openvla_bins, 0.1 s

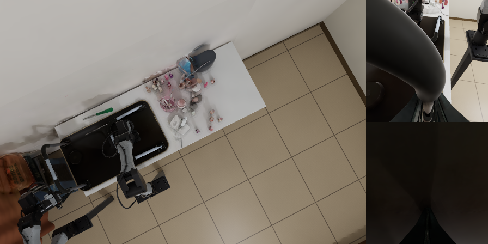R -291 95 1438, 1 4 100, 89 -45 1, 0. L -583 353 1262, 73 -46 50, 59 80 -11, 16. Camera 1466, 1 -9 -100

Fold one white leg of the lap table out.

128 128 128 128 128 128 0 126 129 128 129 131 128 33
